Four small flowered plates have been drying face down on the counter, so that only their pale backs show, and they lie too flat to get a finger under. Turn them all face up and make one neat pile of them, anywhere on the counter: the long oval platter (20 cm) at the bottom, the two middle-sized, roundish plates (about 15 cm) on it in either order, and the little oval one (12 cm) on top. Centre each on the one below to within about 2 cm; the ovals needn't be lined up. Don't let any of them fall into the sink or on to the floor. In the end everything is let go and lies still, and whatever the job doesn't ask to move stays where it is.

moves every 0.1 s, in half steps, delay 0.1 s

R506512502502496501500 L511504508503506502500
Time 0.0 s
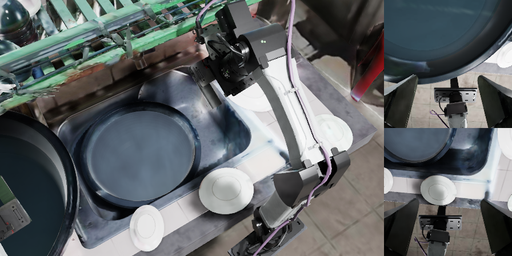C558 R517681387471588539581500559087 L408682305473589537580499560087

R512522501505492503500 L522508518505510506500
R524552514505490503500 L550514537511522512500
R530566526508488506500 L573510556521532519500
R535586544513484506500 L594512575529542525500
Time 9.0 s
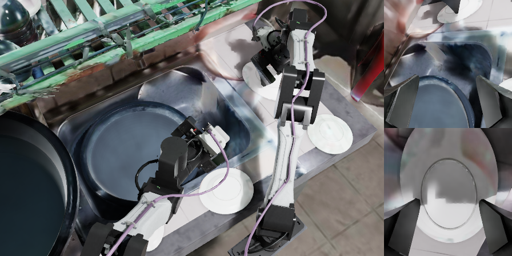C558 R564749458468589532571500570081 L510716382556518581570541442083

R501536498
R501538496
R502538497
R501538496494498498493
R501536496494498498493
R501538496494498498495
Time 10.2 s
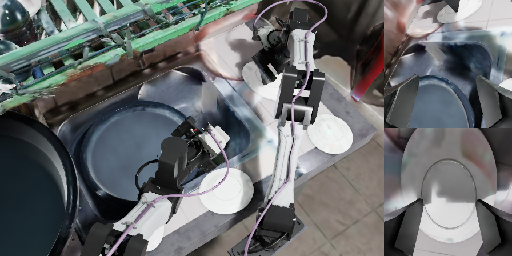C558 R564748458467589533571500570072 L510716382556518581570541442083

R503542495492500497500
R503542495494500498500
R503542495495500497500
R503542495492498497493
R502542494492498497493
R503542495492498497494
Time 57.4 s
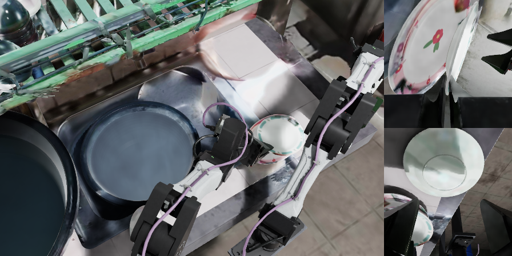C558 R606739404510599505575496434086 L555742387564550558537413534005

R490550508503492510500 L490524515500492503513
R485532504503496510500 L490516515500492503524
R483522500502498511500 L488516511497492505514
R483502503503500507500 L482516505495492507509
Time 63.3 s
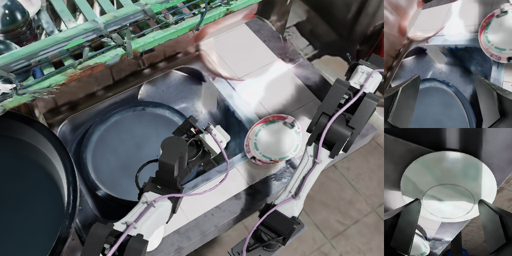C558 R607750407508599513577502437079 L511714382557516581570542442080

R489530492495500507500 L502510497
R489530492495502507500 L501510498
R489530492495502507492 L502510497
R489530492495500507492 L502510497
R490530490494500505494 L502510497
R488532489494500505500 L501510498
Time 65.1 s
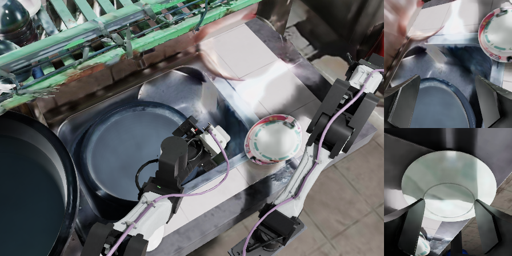C558 R607750407508599514577503437069 L510715382557517581570542442080

R488532489494502505490 L501506498
R488532489494500505490 L501506498
R488532489494500505490 L501506498
R488532489494500505490 L501506498
R488532489494502505490 L501506498
R488532489494502505490 L501506498
R487506491494500505490 L501504498
R487480491492500504490 L500504500
R484462491492500504490
R485444494495500504490
R466428496494500505490
R446418497493500507490
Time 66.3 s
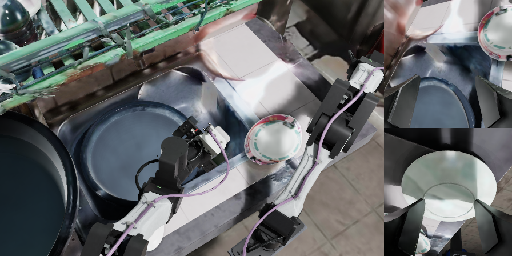C558 R608747407508599513577502437069 L510715382557517580570542442080

R410414503490500508490 L511506508508502510500
R383410511491500509490 L520510517516504519500
R360408512490502510490 L547520538540510540500
R353402512491504509490 L571532559560514557500
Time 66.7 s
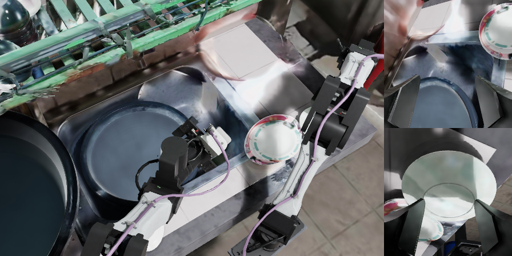C558 R597742411505599509579501439069 L511716382557517580567547442080

R354396510493508507490 L601534578584516576500
R355396506493508507490 L611520590603516587500
R367402498491510509490 L611492582607512585500
R380410490491510509490 L606476569604508578500
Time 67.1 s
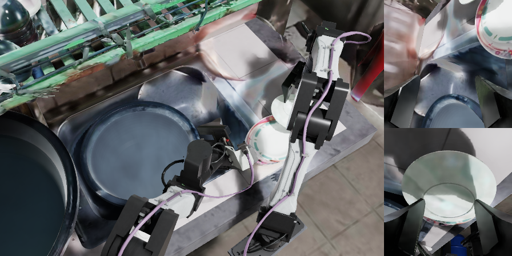C558 R575734418502600506581502442069 L525729392561515578536582455080

R409426483490512508490 L591464541585502560500
R430442475489512509490 L580464525568500545500
R455458471488510506490 L558472511547496530500
R470470469488508506490 L541480507533496519500
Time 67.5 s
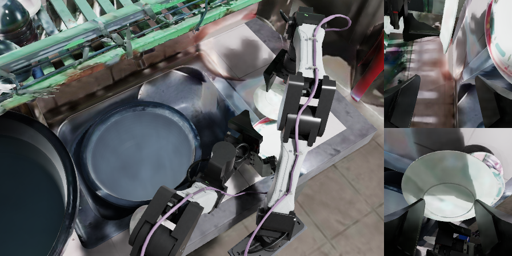C558 R563726421501600506580503440069 L541727398563505577504599490080

R478476472490506508490 L523490506522494510500
R480476476491504506490 L514494508515494506500
R480476476493504507490 L510498507512496501500
R481476479494502505490 L513500506510498500500
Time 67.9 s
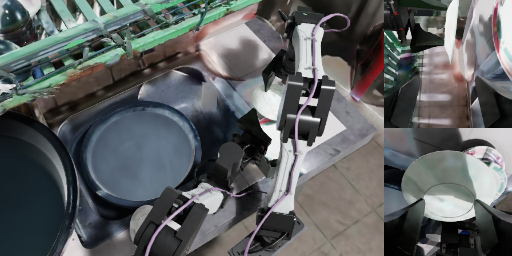C558 R562725420501600505579502439069 L542725399562504578499600495080

R482478477494502505490 L514502505508498499500
R482478477493502507490 L514502505508498499500
R482478477493502507490 L514500505508498499500
R482478477493502507490 L514500505508498499500
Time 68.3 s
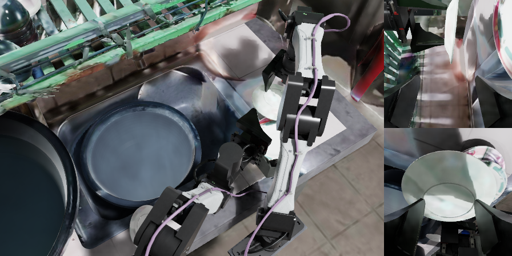C558 R562725420501600505579502439069 L542725399562504578499600496080

R482478477494502505490 L514500505507498497500
R482478477493502507490 L514500505507498497500
R482478480494502505490 L514502505507498497500
R484480481494502505490 L514502505507498497500
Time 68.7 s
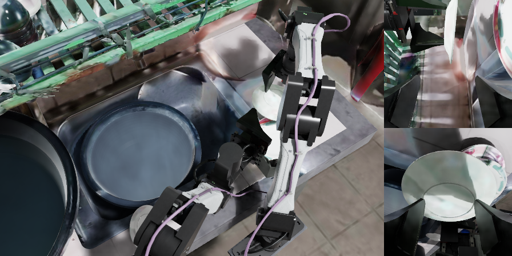C558 R562725419501600504579502439069 L542725399562504578498600496080

R484480481495502504490 L514502505507498497500
R484482481495502504490 L514502505507498497500
R484482481495502504490 L514500505507500497500
R484482481494502505490 L513502502507500497500
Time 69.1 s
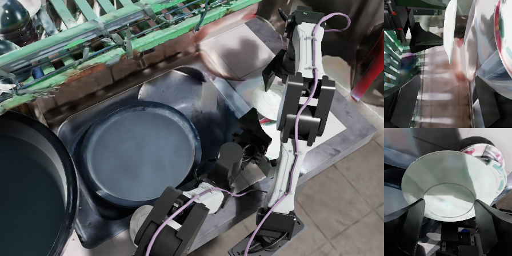C558 R562725419501600504579502438069 L543725399562503579499600497080

R484482481494500505490 L507500500
R484482481494500505490 L504494501
R484482484495500504490 L503492502
R484484484495500504490 L503494502
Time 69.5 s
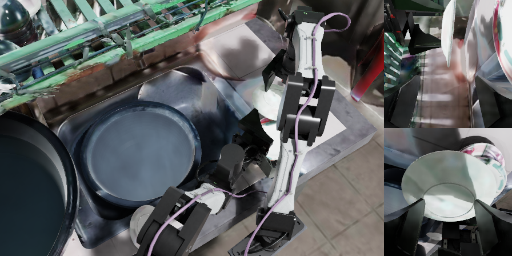C558 R562725419501600504579502438069 L543726399562502579499600498080

R484484484495500504490 L503496502
R483484483495500504490 L504496501
R483484483494500505490 L503496502
R483484483494500505490 L503496502
R483484483494500505490 L503496502
R485484482495500504490 L503496502
R485486482495500504490 L504496501
R486486485495502504490 L504498501
R488488486
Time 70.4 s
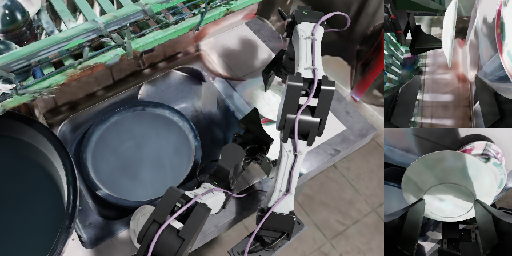C558 R562724419501600503579502438069 L543725399562501579500600499080

R488488486
R488488486
R488488486
R488488486
R488488486
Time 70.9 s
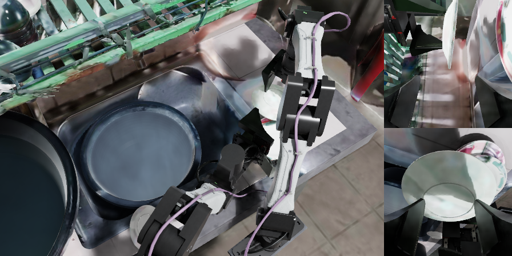C558 R562724419501600503578501438069 L543725399562501579500600499080

R488488486
R490488490
R491488491
R491488491
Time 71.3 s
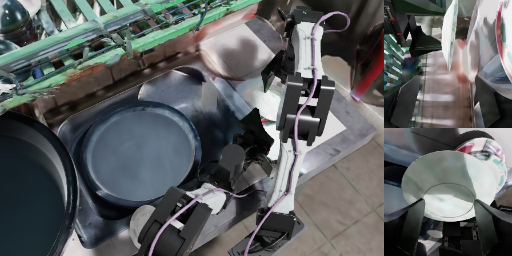C558 R561724418501600502578501438069 L544725399562500579500600500080

R491490491
R491490491
R491490491 L502500504
R491490491 L506498509
R491490491 L512496521
